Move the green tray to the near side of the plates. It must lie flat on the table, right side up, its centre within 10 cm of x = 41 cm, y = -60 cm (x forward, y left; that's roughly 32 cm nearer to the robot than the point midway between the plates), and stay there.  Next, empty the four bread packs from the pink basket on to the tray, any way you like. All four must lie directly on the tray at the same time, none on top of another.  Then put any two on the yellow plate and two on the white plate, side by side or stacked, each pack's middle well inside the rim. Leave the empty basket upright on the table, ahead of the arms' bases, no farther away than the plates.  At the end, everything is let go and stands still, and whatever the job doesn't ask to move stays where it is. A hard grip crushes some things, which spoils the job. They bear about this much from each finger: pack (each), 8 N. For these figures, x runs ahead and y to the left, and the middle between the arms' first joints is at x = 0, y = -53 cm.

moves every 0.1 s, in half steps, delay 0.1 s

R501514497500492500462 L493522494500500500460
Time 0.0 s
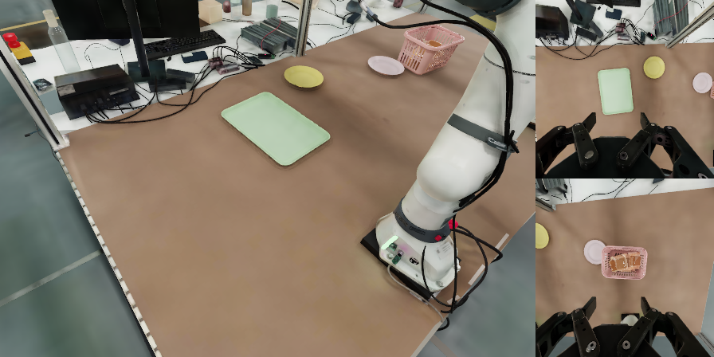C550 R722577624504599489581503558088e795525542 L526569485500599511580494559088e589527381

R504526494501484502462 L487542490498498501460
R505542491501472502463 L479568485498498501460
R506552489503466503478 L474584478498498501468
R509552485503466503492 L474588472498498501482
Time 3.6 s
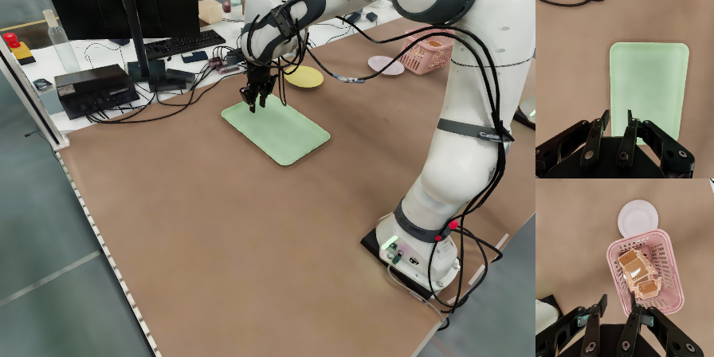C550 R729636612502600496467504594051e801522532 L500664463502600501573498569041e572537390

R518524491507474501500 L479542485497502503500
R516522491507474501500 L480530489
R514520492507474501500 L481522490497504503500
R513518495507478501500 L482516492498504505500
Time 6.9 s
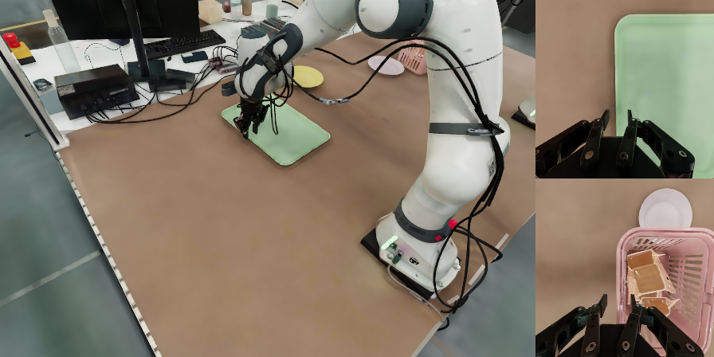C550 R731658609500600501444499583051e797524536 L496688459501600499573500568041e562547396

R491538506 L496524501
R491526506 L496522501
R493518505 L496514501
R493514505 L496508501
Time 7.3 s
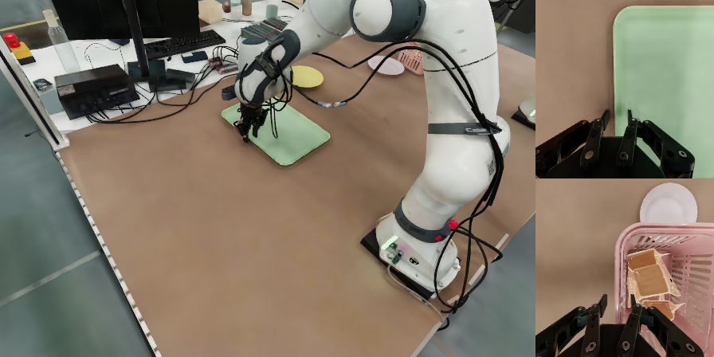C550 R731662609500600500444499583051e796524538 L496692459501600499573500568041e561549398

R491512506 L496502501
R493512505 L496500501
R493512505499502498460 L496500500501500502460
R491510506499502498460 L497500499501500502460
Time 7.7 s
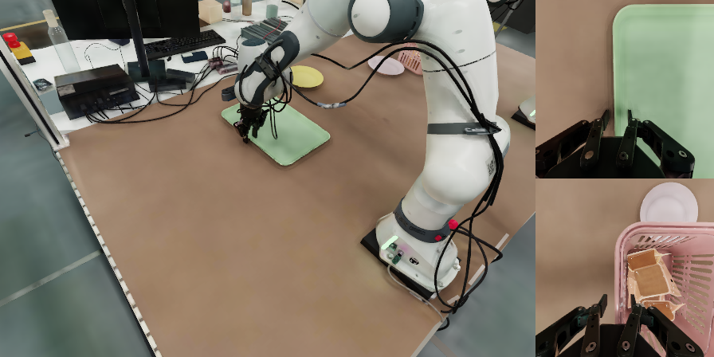C550 R731662609500600500444500583050e795524539 L496692459500600500573500568040e561549398

R491506506500502500460 L499500498500500500461
R491502506500502500465 L502502499500500500476
R493498503500502500480 L502502499500500500490
R496498500500502500482 L502502499500500500490
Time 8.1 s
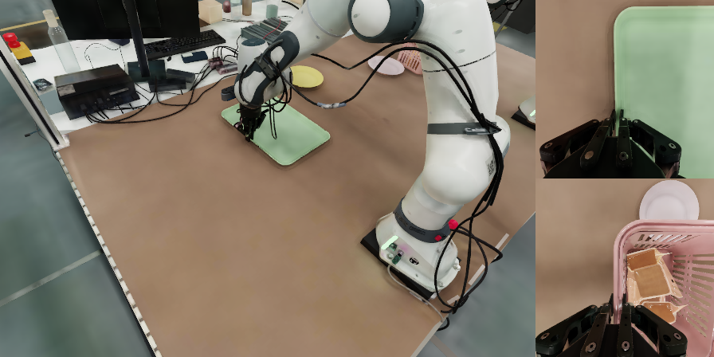C550 R730663610500600500445500583019e794525540 L495692459500600500573500568011e561549398

R499500498500500500482 L502502499500500500490
R501500497497500499482
hold
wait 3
R503502497
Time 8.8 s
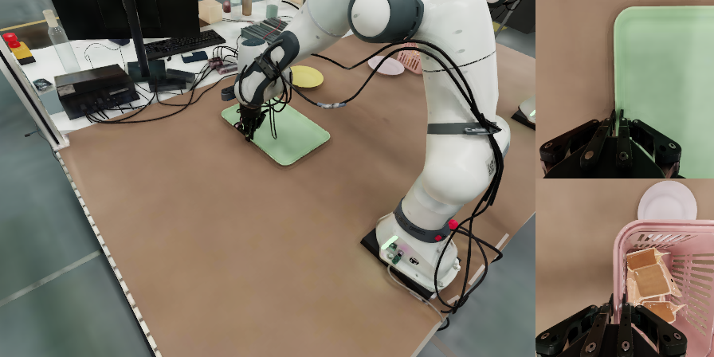C550 R730663610500600500445500584018e794525540 L495692459500600500574500568011e561549398

R503502497
R503502497
R503502497
R503480497 L517482500
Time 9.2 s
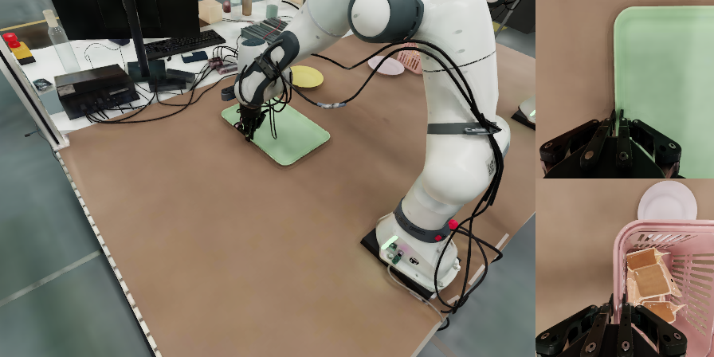C550 R730663610500600500445500584018e794525540 L495692459500600500574500568011e561549398

R503456497 L530464501
R502438495 L561464501
R502420495 L587464502
R503408492503502503490 L608466502
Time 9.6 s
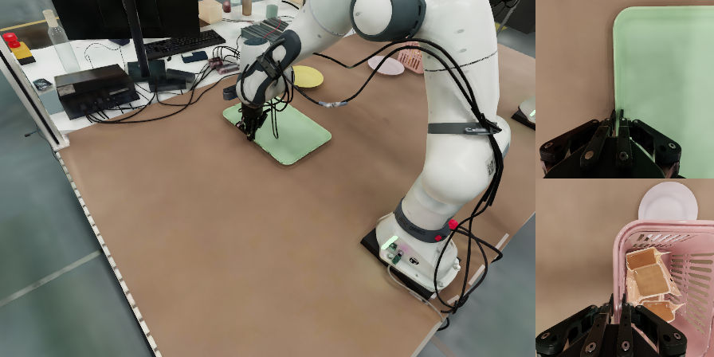C550 R730660609503600498445503583018e795525539 L499691460500600500574500567011e563547398

R502418495504504505490 L592470498
R496418491505512507490 L593472495
R492420486505520507490 L594472492
R487420479503526507490 L601474494
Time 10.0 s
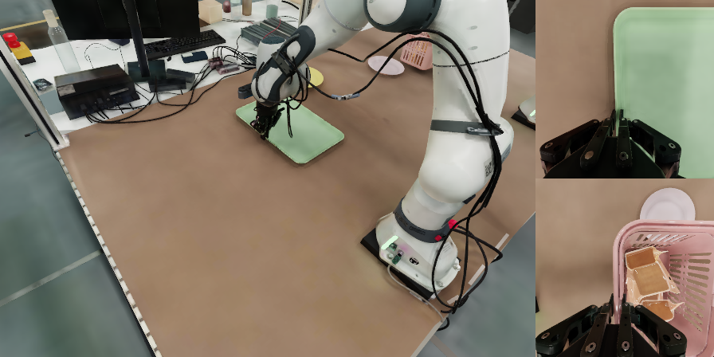C550 R730653608504600497447505585018e797524536 L512690461500600500574500567011e569543398

R486428482503522507490 L586474494
R483436479501524508490 L590474494500500500491
R481442473499528509490 L592474493
R478448468499534509490 L601474494
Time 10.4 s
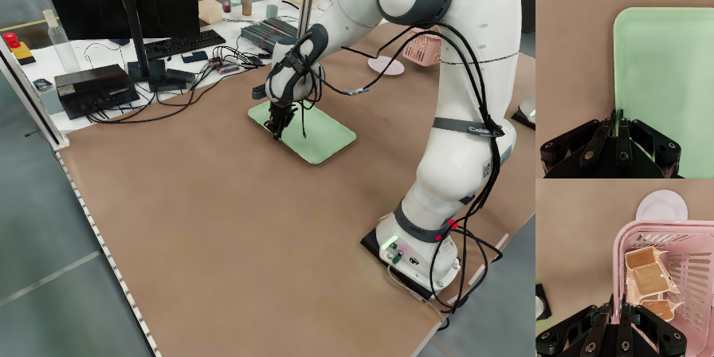C550 R729648605505600495457506590018e799523533 L524690462501600500575499567010e573540397

R480452471499528509490 L586474494
R477452470499530509490 L590474494
R477452468499532509490 L592474493
R476452467499534509490 L599474495
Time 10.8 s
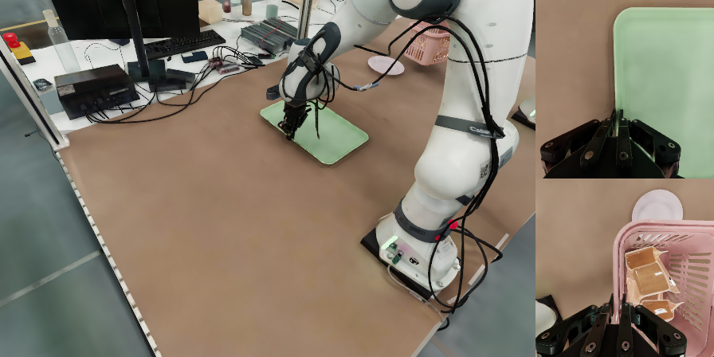C550 R728647601505600493469509595018e799523532 L536690462501600500575499566010e578538397

R478454472499528509490 L584474494
R479454470499528509490 L587474495
R478454466497530510490 L589474497499500503491
R474452463497534510490 L597476500
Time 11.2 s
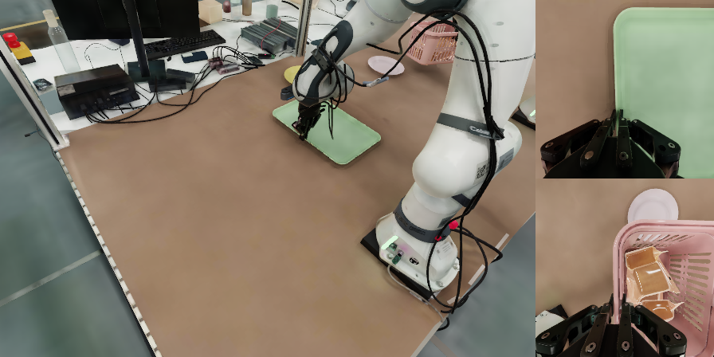C550 R726645597505599490482511598018e800522531 L548690463501600500575499566009e582536396

R477454468500528511490 L582476499
R477454468500530511490 L585476502
R478454466498532512490 L584476505
R477454460496534510490 L592476508
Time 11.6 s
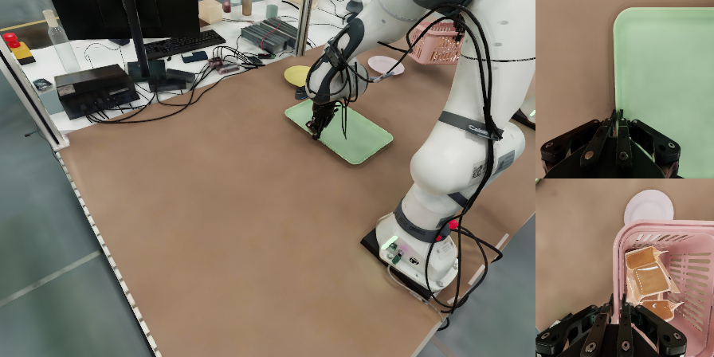C550 R724644593504599487496513599018e800522530 L560690464501600499576500565009e587534397

R481456464497528510490 L577476508
R481458464498528512490 L580476511
R479458463498530512490 L581476515
R479458459496534512490 L589476518501500502492
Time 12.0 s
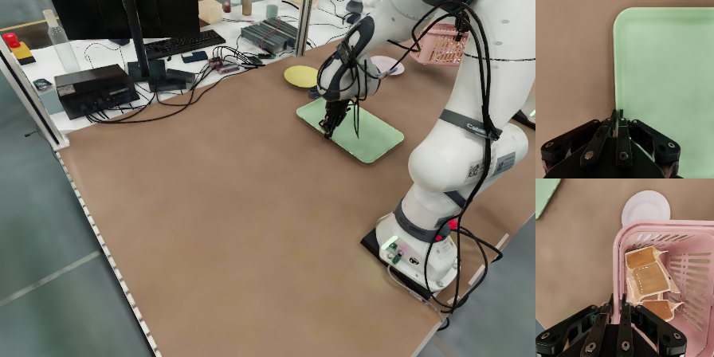C550 R721642589501599484510516598018e801522528 L574690468501600499576500565009e591534398

R485462463498528512490 L575476515
R487462462498530512490 L575476520
R486462460496532512490 L574476524
R485462457494534513490 L582476532
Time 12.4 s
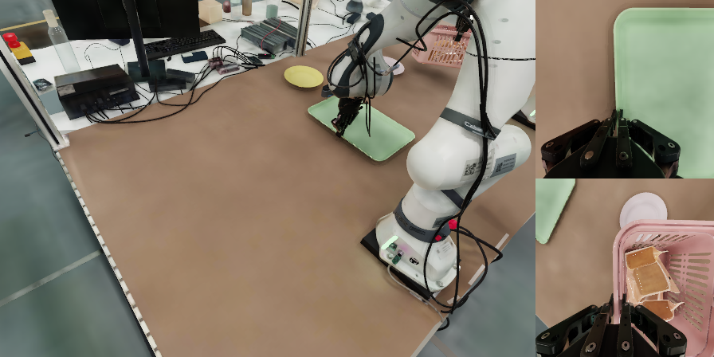C550 R720642585498598481521519596018e801522527 L584690470501600500576500564008e594534399

R489464461496528512490 L568476529
R489464461496528512490 L571478536
R488464460496532512490 L570482541
R487464458495534515490 L578484549
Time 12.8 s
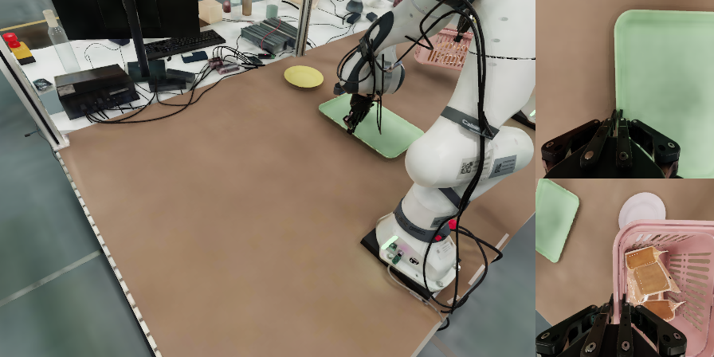C550 R718641581495597477533523592018e803522526 L595688475501600502577499564008e598534400

R490464463497528514490 L564488541496498501493
R488464466497530514490 L567492544
R486466465498532516490 L569496548
R482466462498536516490 L575496554494498502493
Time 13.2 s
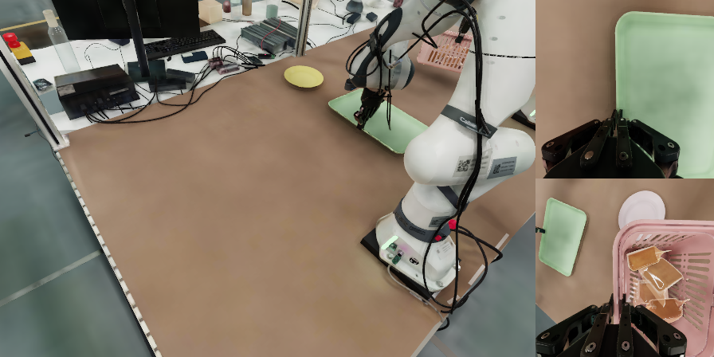C550 R716640577490596473544528585018e804521524 L605687481501600502577498564007e601535402

R485468469500530515490 L564496546494498502493
R485468469500530515490 L566496547494498502494
R485468469500532515490 L567496549494498502494
R484468470498534516490 L567496549494498502494
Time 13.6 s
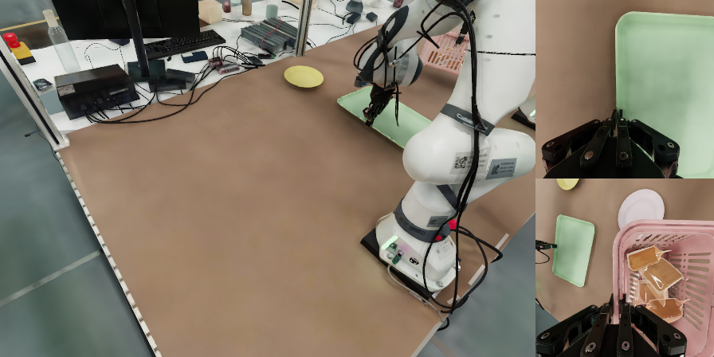C550 R715639572485595471553532578018e806521522 L615688487501600502578498563007e604538406

R487468473500530515490 L561494544494498502494
R487468473500530515490 L554496539494498502494
R487468473500530515490 L543496532494498502494
R486468476500530515490 L535496529494496502494
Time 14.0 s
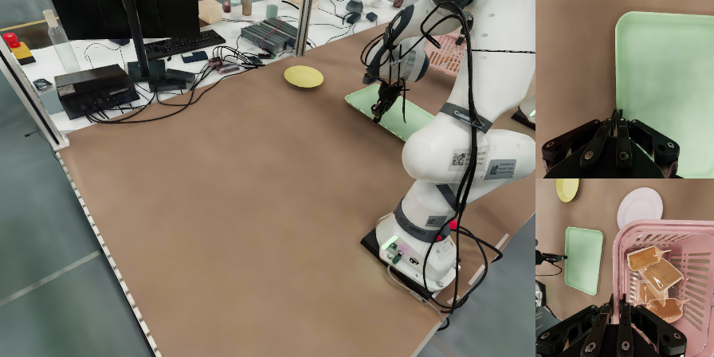C550 R713639568479593469562537569018e808521519 L624688493501600502578498562007e607541409

R488468477502528514490 L531496524494496502494
R491470482503524514490 L525494520494496502494
R492470486503522514490 L519498516496496501494
R493470488503520514490 L516502513
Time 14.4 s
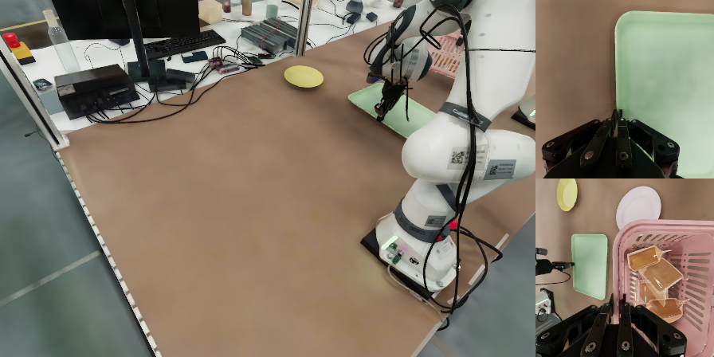C550 R712638566476592469567538564018e809521518 L627689495501600502578498562007e608542411

R492470490503518514490 L515504511496496501494
R492470490503518514490 L515506511496496501494
R492470490505516513490 L515506511
R493470492505514513490 L513504510
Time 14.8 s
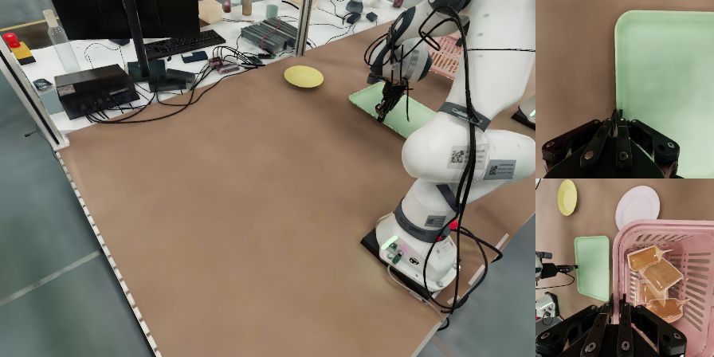C550 R711638565474591469569540560018e810521517 L628690496501600501578498563007e608543412

R495470493507512512490 L510500509
R497470497507512512490 L509496507
R495470498507510512490 L507494508
R495470498505510513490 L507494508
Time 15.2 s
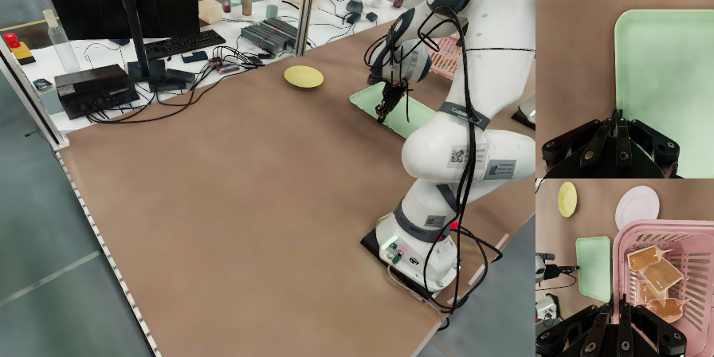C550 R711638564474592470570540560018e811521516 L629691496501600501578498563007e608544413

R495470498504510511490 L507494506
R497472499506508510490 L504494505
R500474500506506509490 L501496502
R501478502505504507490
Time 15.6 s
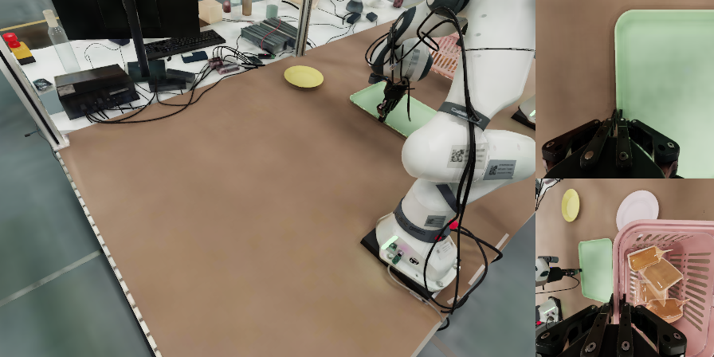C550 R711636563469591472570541558018e813522514 L630690497500600500577500564007e609545413

R501486504
R500494504
R498502505
R495506504
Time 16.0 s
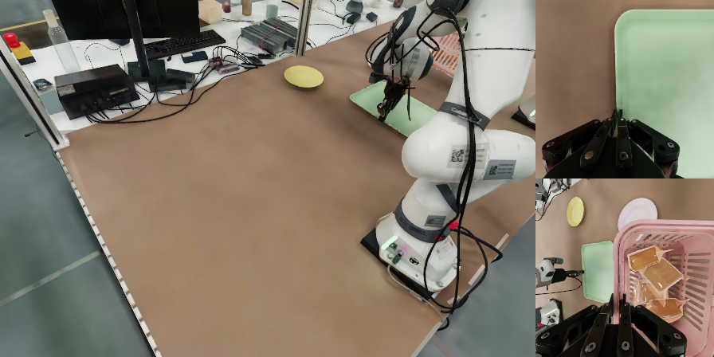C550 R711634564467591474570542557018e816522511 L630690498500600500577500564007e609545413

R494506502
R494506502
R494506502
R494506502
R494506502
R494504502
R494502502
R494498502
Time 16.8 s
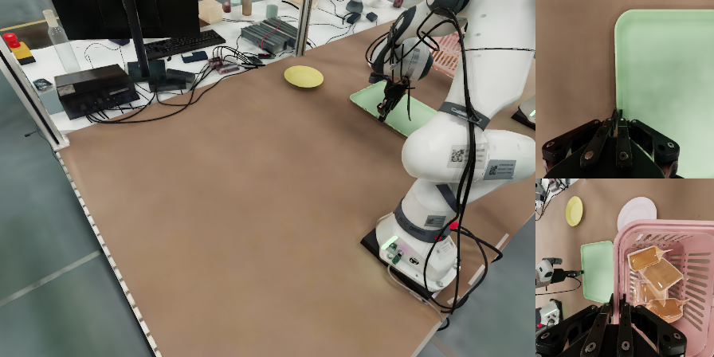C550 R711635564467591474571542557018e816522512 L630690497500600500577500564007e609545413

R494496502
R494496502
R496496501
hold
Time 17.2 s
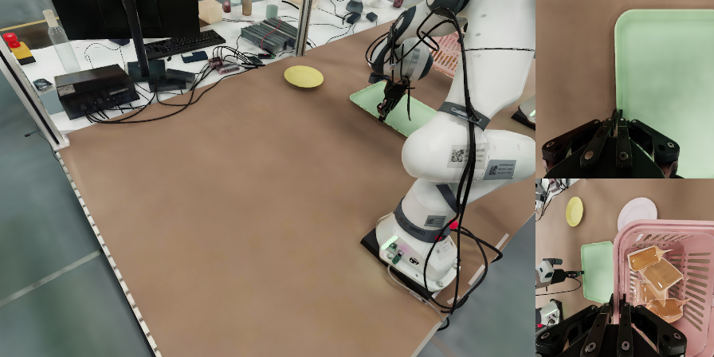C550 R710634564467591474570542557018e815522512 L630690497500600500577500564007e609545413

hold
hold
hold
R484500481496498501490 L499500498500500500530
R464498465493498505490 L499500498500500500530
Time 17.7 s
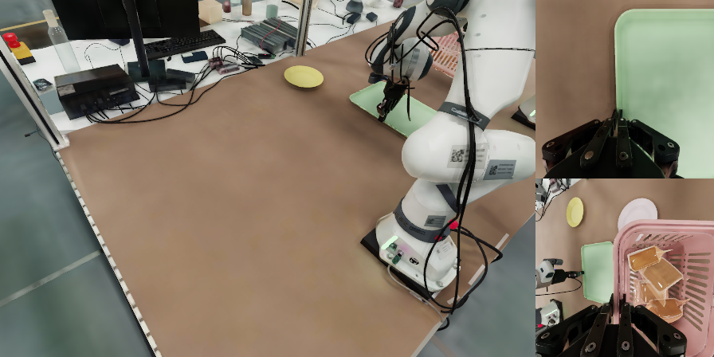C550 R710634564467591474570542557018e815522513 L630690497500600500577500564007e609545413

R442498448489498511490 L501484497500500500530
R426498439488498513490 L503466501500502500519
R420498440491498515490 L503450503500502500507
R441502459494500511490 L503450503
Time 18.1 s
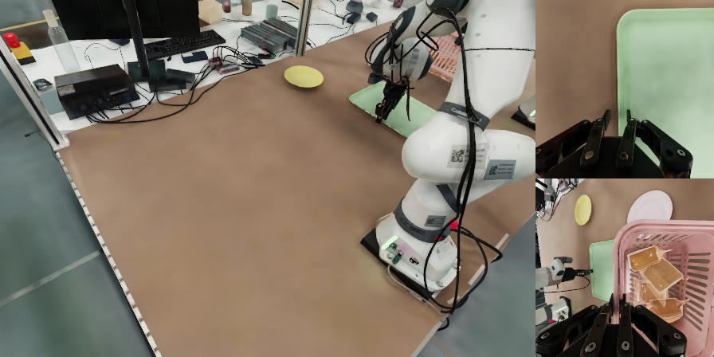C550 R701633555462587468567550555018e813522514 L629690497500600499577501564037e608544413

R441500459494500511490 L503430501502504499540
R438500458492500512490 L500414496502504499540
R429498451493500514490 L498400490502506499540
R441498459494500511490 L499412487501506497539
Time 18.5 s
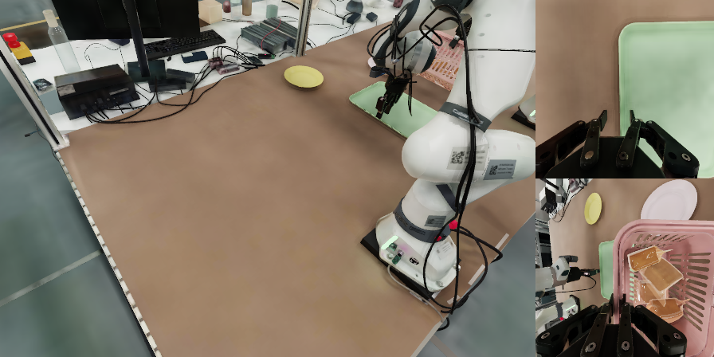C550 R692633548458583464564556553018e810521517 L628682497498600499577502564061e608540409

R437500456494500511490 L484420472501514497528
R433498456492500512490 L473428455500520496516
R424498451491500515490 L462432442500524494500
R437498461494500511490 L471442449500520494500
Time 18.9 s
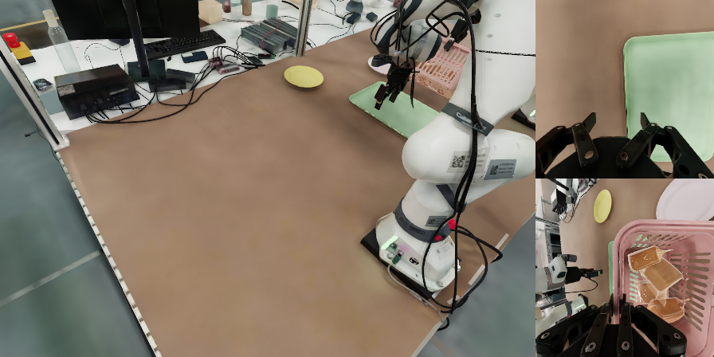C550 R683633540454579460561562550018e806521519 L623672494497600499581503559088e607535402

R436500459493500514490 L467442444501520493500
R433500456491502516490 L466442442501524493500
R426500450490502517490 L461440436501526493500
R439502462493500514490 L469448445502522495500
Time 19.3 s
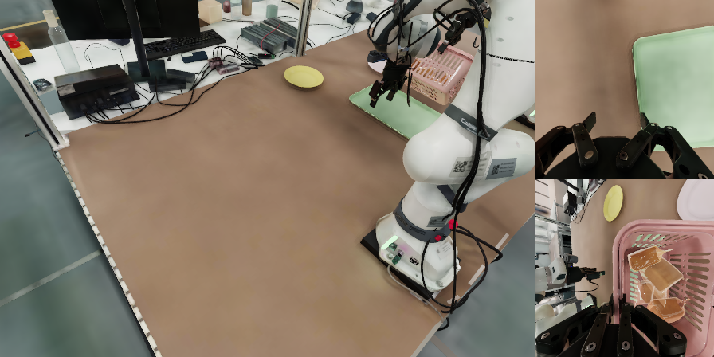C550 R674632532448573455557568546018e800522522 L616667488498600499586503551088e605530393

R439504462490500517490 L466444442502522495500
R438504464486502523490 L465442441502524495500
R435506461483502526490 L461438436501528493500
R451506474489502520490 L471446449502522495500
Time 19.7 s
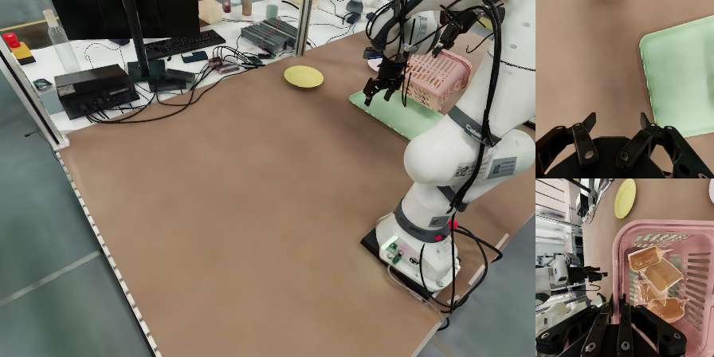C550 R665633525441564450549577540018e794523525 L608661480498600498591503541088e605526385

R455508475486500519490 L468444448502522495500
R456504472483500522490 L465444445504524494500
R452500467481500527490 L456440440504528494500
R464500476485500521490 L467450451504522494500
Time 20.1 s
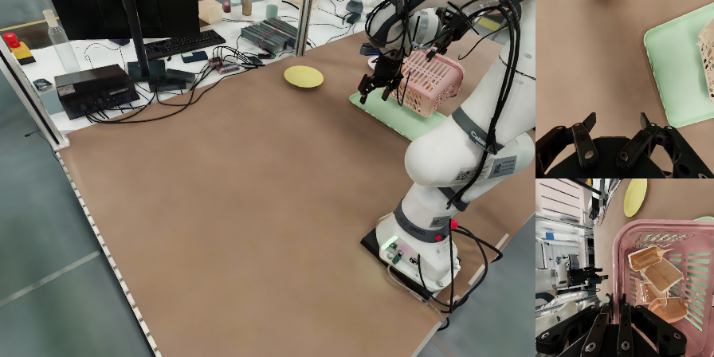C550 R659634520435553445541585533018e788525528 L601655473497600498595503531088e606523375

R471502481485500521490 L465446450504522494500
R474500484483500522490 L466444447504524494500
R475498486479500528490 L458440444503528492500
R483498494483500522490 L471448454504522494500
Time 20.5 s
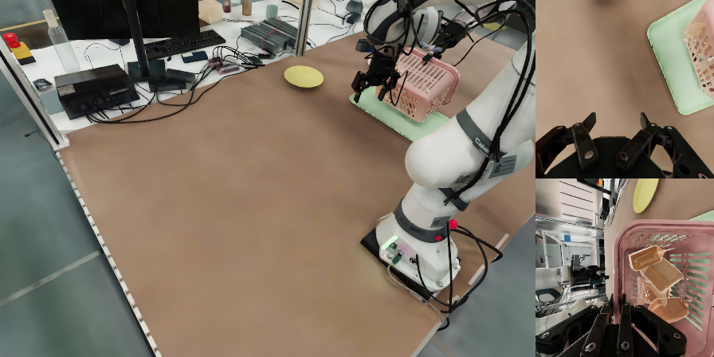C550 R655636515430540440531592525018e782527532 L592649465497600497598503519088e607521365

R490500506484502524490 L468446453506522493500
R494500513482502525490 L467446451506524493500
R499498513477502529490 L461442445506528493500
R503498512481502523490 L472450457506522493500
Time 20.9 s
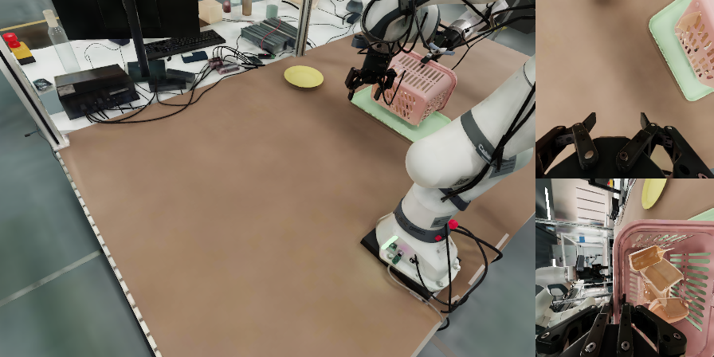C550 R653637515427529438522596518018e778529535 L585644459497600497599503511088e608521358

R510502515482502525490 L469448454506524493500
R516502517479502528490 L468446453506526493500
R519498516477502529490 L463446450506528493500
R525500520475502529490 L462446453507526495500
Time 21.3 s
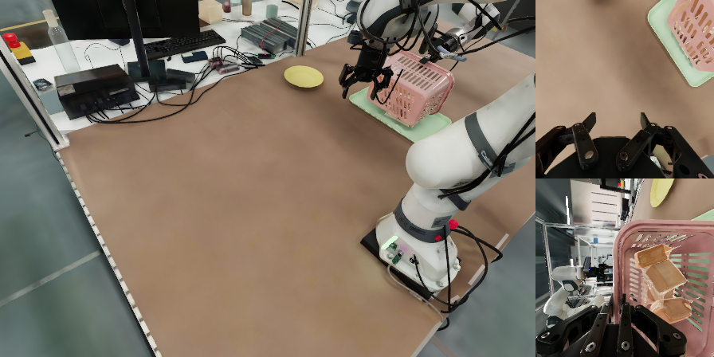C550 R654638517425514435511599509018e773533541 L578639452498600497600502501088e609521349

R530500520475504529490 L466450458507524497500
R532492520475504529490 L482462471506518498500
R531486518476504527490 L493472483506514500500
R524482512477502524490 L501482493504510500500
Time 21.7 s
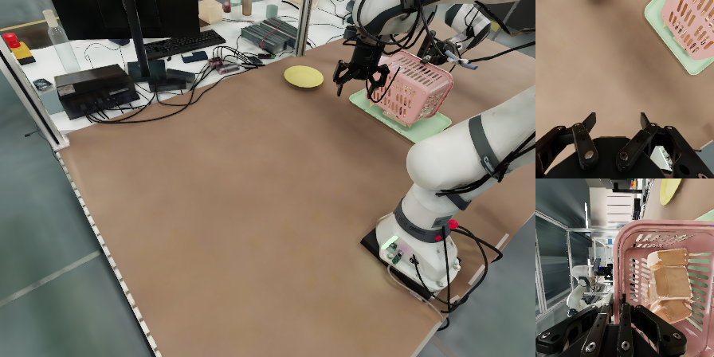C550 R656639520424497435498600498018e768539548 L573634447500600498600500494088e610522343

R517478504479502523490 L504486499504508500500
R501476491481502523490 L504488500504508500500
R488476481483500522490 L503486501504508500500
R470476469482500520490 L503486501504506500500
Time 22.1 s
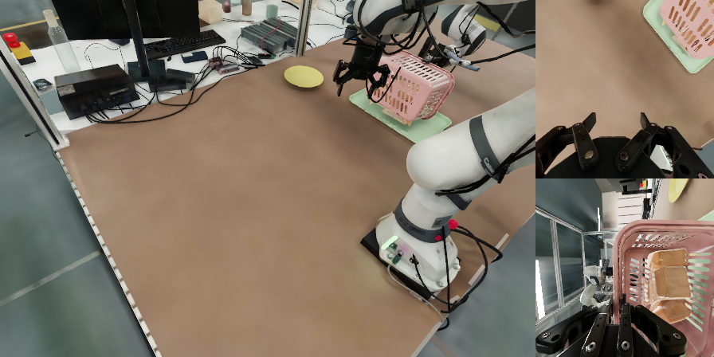C550 R657639520424485436489599490018e764543552 L574634447500600498600500492088e610522342

R458476459484500519490 L503488501
R447476448487500516490 L504494499
R441478440490500513490 L504498499
R438478437492500507490 L504502499
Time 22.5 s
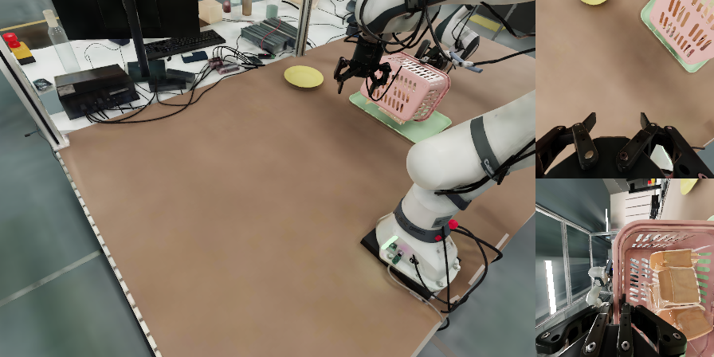C550 R650637515425477438482597485018e759548554 L574632447499600500600501490088e611522340

R438478437494500507490 L503502501
R438478437499500503490 L501502504
R439476438500500500490 L501502504
R441464444510500487490 L501502504
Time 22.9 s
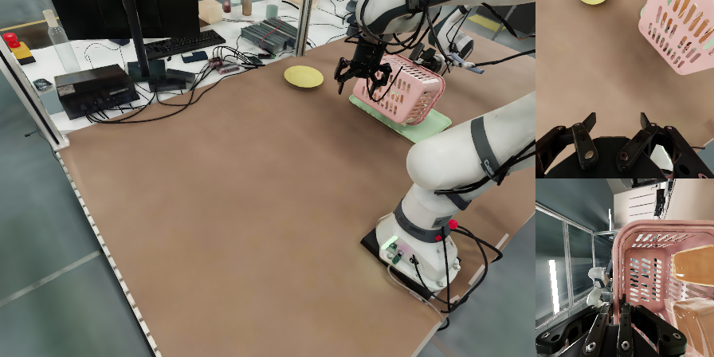C550 R639634505426474438480597484018e755550550 L574632446499600500600501490088e611522340

R443450445517500478490 L501502504
R456434455524500464490 L501502504
R471414460530498458490 L501502504
R504412483533498454490 L501502504
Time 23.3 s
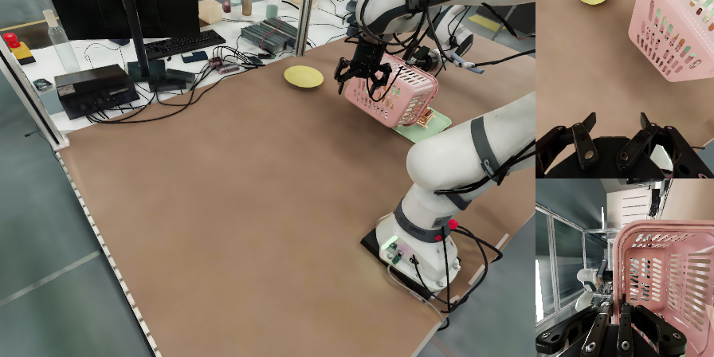C550 R630630499424490436491599494018e758545544 L574632446499600500600501490088e611522340

R534418504535500454490 L501502504
R570442530534500456490 L501502504
R597466547534498456490
R599488548526498464490
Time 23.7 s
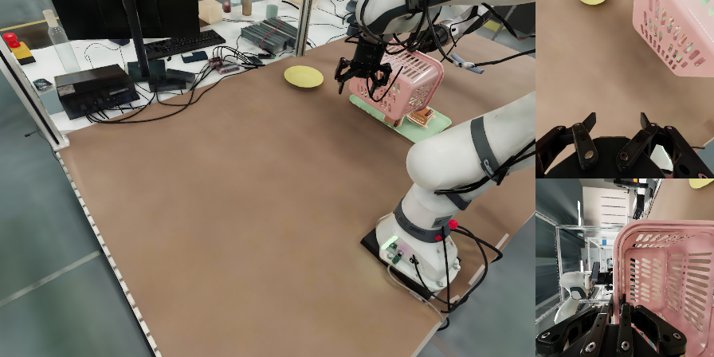C550 R630619501424516437512599511018e770533535 L574632446499600500600501490088e611522340

R606496554526498464490
R608498560526498464490
R599498557525500466490
R602494560526502468490
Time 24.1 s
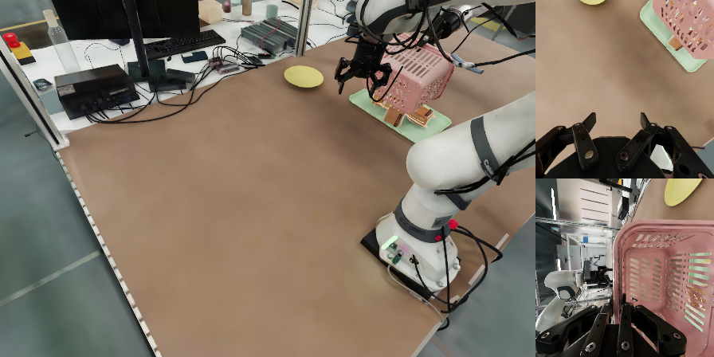C550 R640617508428535439527594523018e782527529 L574632446499600500600501490088e611522340

R605494563528502467490
R604498561526502468490
R609502566526502468490
R612508569526502468490 L500498504
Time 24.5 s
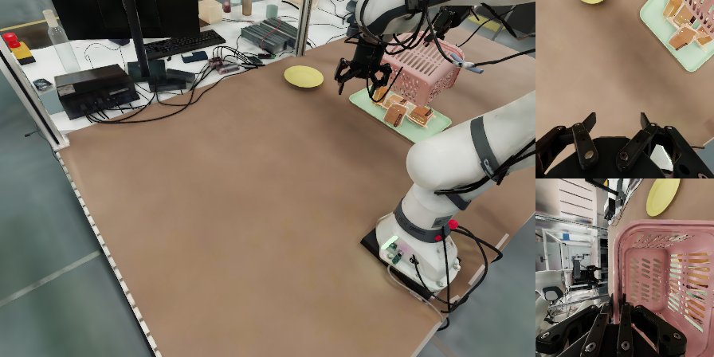C550 R650616516435551444538586533018e791524525 L574633446500600500600500490088e611522340

R613512573528504467490 L500498504
R593510555520504475490 L500498504
R593514555518504475490 L513498512
R598518556520502475490 L527500519
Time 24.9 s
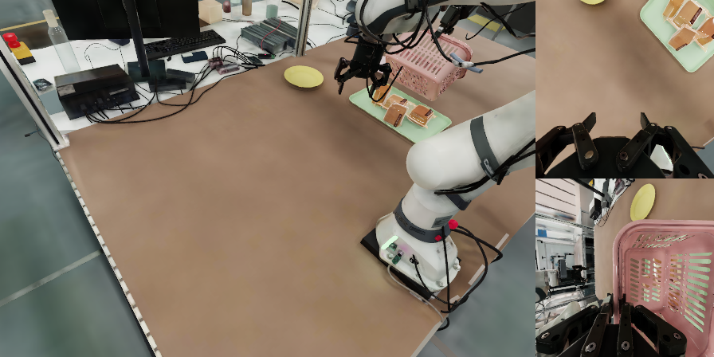C550 R660617524441563450548577542018e798522522 L574632447500600500600500490088e610522340

R608524564521502472490 L538500526500496500500
R595518554516502476490 L535502523
R599518557516504476490 L548502533
R603520558520502475490 L558502541500494500500
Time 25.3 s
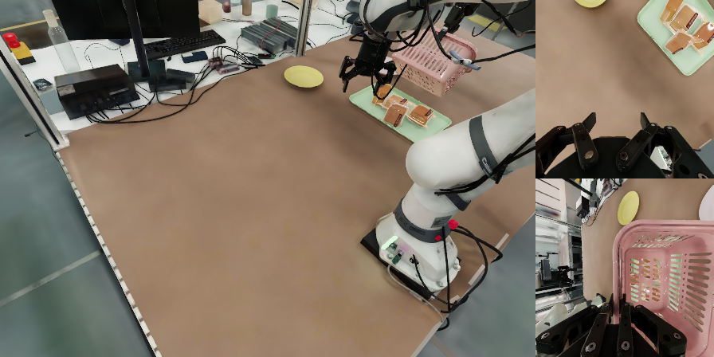C550 R668620532448573456555569548018e802522520 L579632450500600500600500492088e610522342

R610522566521502472490 L570502552500494500500
R596516552518504475490 L558502543
R598518556518504475490 L562502546500494500500
R601524559520504475490 L563502550500492500500
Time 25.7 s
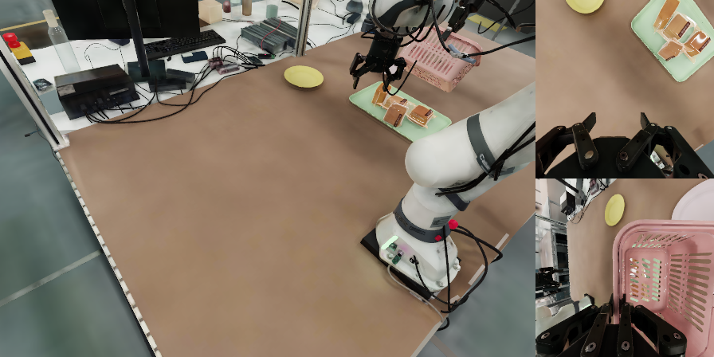C550 R678622540455581462561559553018e806521518 L589632456500600500600500494088e610521347

R608530564521504472490 L572502555500492500500
R595526554519504477490 L559502545
R595530554519504477490 L562502546500494500500
R596534556518504475490 L565502549500494500500
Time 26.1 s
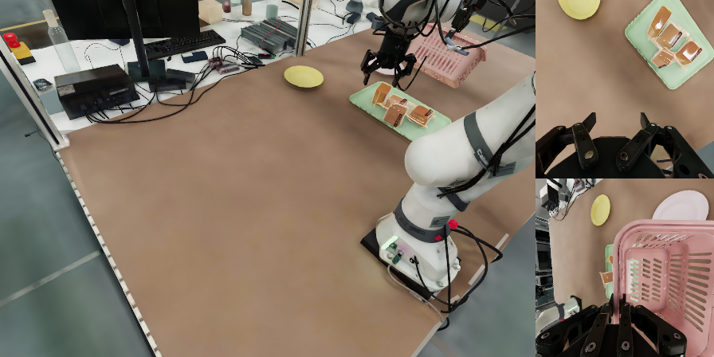C550 R686626547463587468566549557018e808521516 L599632463500600500600500497088e610521352

R603542562521504472490 L572502555500492500500
R590534552517506478490 L559502545500494500500
R588538553517506478490 L562502546500494500500
R591544554519504477490 L564502547500494500500
